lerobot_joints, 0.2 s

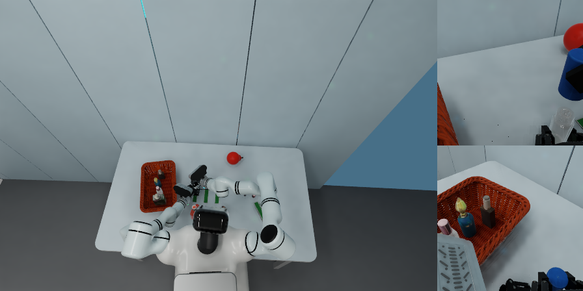R joints 73 105 -158 -76 28 38 61, 408 102 135, 46 47 -75, 72 -69 0, 23. L joints -10 -114 137 68 50 -19 -84, 407 103 27, 75 -30 -60, -37 -93 0, 24. Camera -183 -34 1470, 52 0 -85, 2 -100 1
{"right_j1.pos": 72.7, "right_j2.pos": 104.6, "right_j3.pos": -157.8, "right_j4.pos": -75.8, "right_j5.pos": 28.3, "right_j6.pos": 38.4, "right_j7.pos": 61.5, "right_grip.pos": 38, "left_j1.pos": -9.5, "left_j2.pos": -114.3, "left_j3.pos": 136.6, "left_j4.pos": 68.3, "left_j5.pos": 49.9, "left_j6.pos": -18.9, "left_j7.pos": -83.7, "left_grip.pos": 39}

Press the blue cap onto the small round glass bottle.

{"right_j1.pos": 71.5, "right_j2.pos": 106.2, "right_j3.pos": -158.5, "right_j4.pos": -73.5, "right_j5.pos": 27.1, "right_j6.pos": 36.9, "right_j7.pos": 61.5, "right_grip.pos": 0, "left_j1.pos": -9.5, "left_j2.pos": -114.3, "left_j3.pos": 136.6, "left_j4.pos": 68.3, "left_j5.pos": 49.9, "left_j6.pos": -18.9, "left_j7.pos": -83.7, "left_grip.pos": 0}
